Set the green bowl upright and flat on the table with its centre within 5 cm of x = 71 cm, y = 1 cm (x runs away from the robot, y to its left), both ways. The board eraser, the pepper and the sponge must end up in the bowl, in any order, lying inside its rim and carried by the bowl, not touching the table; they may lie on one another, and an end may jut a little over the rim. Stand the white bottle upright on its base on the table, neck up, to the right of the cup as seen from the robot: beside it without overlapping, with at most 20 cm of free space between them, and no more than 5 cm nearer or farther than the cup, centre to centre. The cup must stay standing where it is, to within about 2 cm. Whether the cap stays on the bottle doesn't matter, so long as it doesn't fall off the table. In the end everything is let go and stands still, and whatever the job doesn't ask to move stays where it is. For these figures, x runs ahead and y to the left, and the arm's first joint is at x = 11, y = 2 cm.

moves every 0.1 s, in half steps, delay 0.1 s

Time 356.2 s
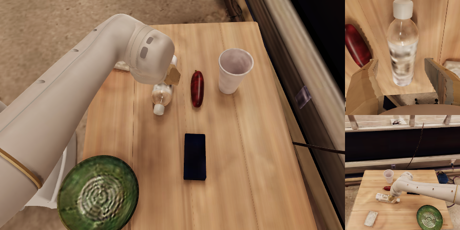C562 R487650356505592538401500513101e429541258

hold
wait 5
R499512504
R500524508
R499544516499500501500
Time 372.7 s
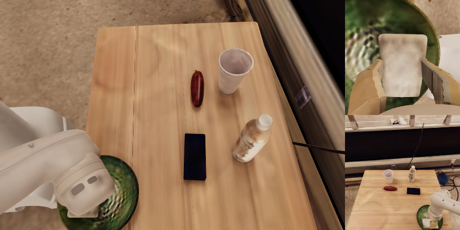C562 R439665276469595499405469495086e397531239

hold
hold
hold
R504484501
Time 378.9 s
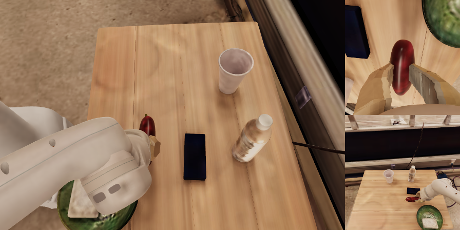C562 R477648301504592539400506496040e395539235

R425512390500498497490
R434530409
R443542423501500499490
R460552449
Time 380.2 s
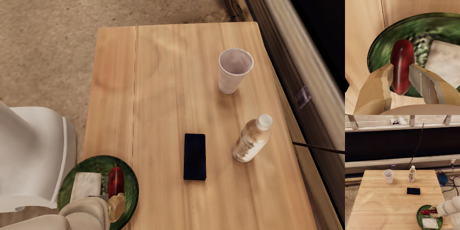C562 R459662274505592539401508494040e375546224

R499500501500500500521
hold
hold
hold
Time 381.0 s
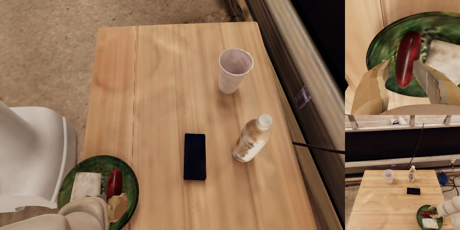C562 R459661274505592539401508494062e375545225

R533422506493502502500
R568430530486502501500
R594450551480504501500
R605480569478502504500
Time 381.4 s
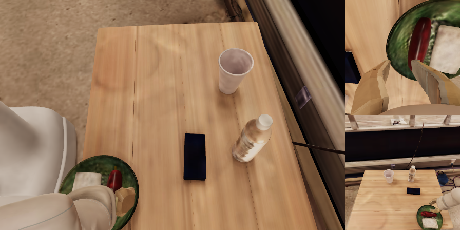C562 R468649277505595532400506497062e381538230

R605498572478502504500
R605508575478502504500
R605510575478502504500
R595516568480502504500
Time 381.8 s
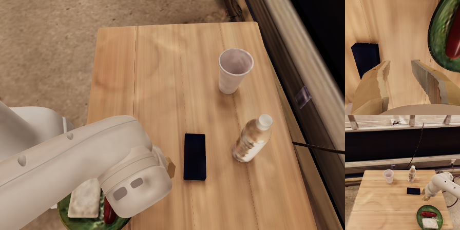C562 R488649289503599516400502501062e405535241

R582522565482502505500
R563528550485502505500
R551530542487502502500
R529530521493502502500
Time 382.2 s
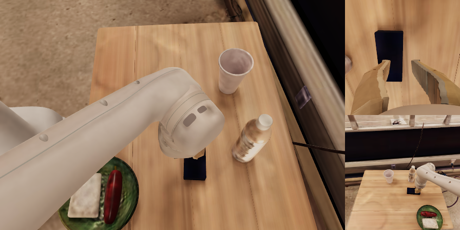C562 R504653300500600504400500503062e425539253

R515528514
R506516503
R503506500
hold
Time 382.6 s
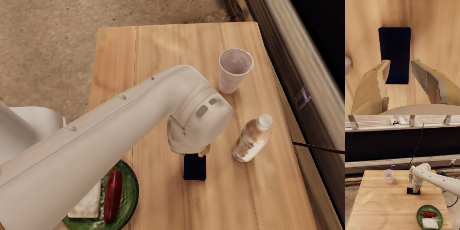C562 R506658302500600502400500504062e430541256

hold
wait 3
R509514505497500500540
R517528508497500500540
R515546511499500501534
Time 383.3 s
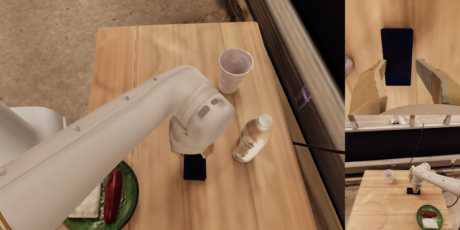C562 R508659302500600501400500504085e431543257

R510556507500500500515
R504548504500500500506
R499534501
R500514500
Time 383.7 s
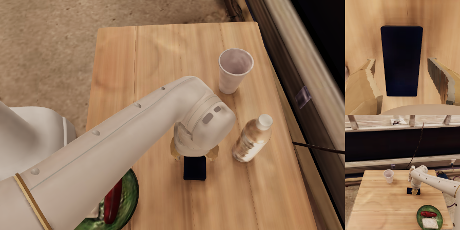C562 R510668303500600501400500504110e436548258

R500506500
hold
hold
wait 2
R500500500500500500460
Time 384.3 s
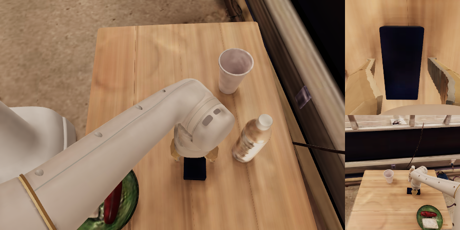C562 R510670303500600501400500504110e436549258

R500500500500500500460
R500500500500500500460
R500500500500500500460
R500500500500500500460
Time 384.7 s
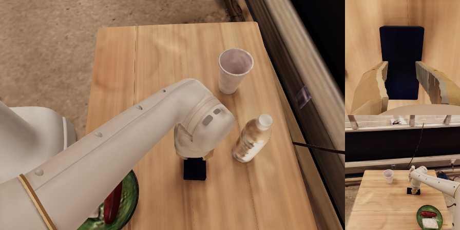C562 R510670303500600501400500504062e436549258

R500500500500500500460
R500500500500500500460
R500500500500500500460
R497482500
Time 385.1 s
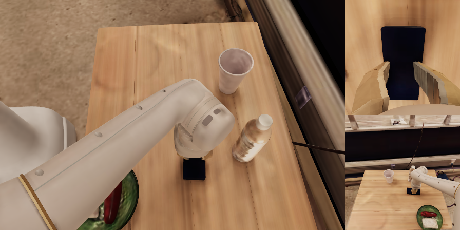C562 R510670303500600501400500504059e436548258

R496464499
R479428494
R461404486501498501490
R429406467500496503490
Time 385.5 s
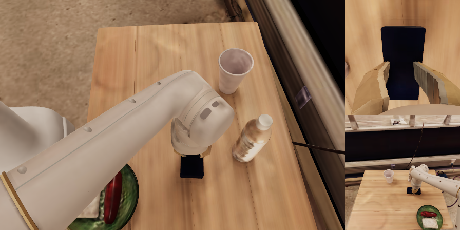C562 R507661303499600501400499503059e432543257

R403420457500496503490
R383446447499496504490
R379462443499496504490
R373478443500496506490
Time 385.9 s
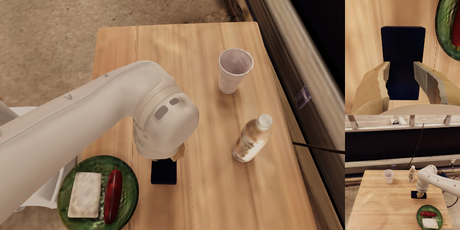C562 R487648294496600500400496500059e414531250

R372482441500496506490
R375492444499496504490
R378500447500496503490
R395518455500498503490
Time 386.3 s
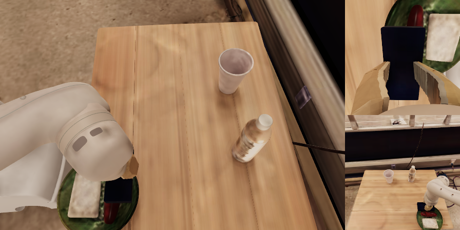C562 R462647284492600500400492496059e394524243

R411530461499498504490
R440542477
R461548483
R477544492
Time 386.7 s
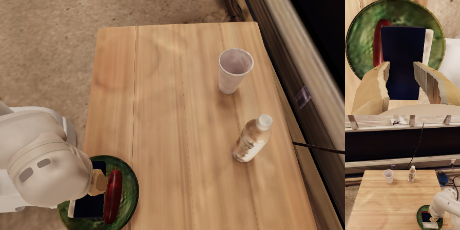C562 R447653277491600500401491494059e383522240

R486534495
R493518499
R496506499
hold
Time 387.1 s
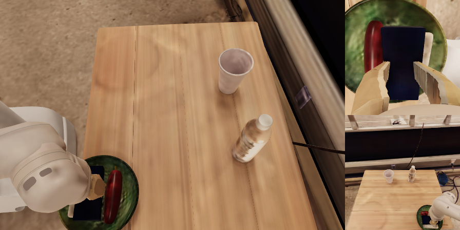C562 R444659276490600500401490494059e384525239

hold
R497500500501498501518
R497500500501498501518
R500500500499502501516
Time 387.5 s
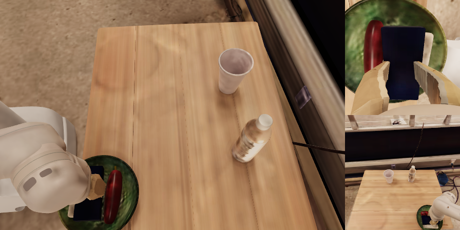C562 R444659276490600500401490493067e385525239

hold
hold
hold
hold
